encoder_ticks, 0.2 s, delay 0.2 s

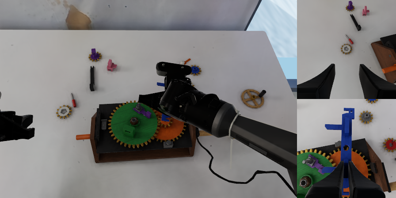R joints 52 96 -71 -27 55 71, 307 -71 160, 48 -4 -88, -16 -99 -3, 7. L joints 29 53 -36 -38 50 59, 244 310 200, 65 -15 -75, -22 -97 0, 41. Camera 2 4 683, 52 -3 -85, -2 -100 2
2639,3136,1241,1743,2677,2860,7,2377,2654,1640,1619,2617,2721,41

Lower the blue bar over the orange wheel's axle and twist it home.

2759,3106,1311,1704,2713,2978,0,2377,2654,1640,1619,2617,2721,42
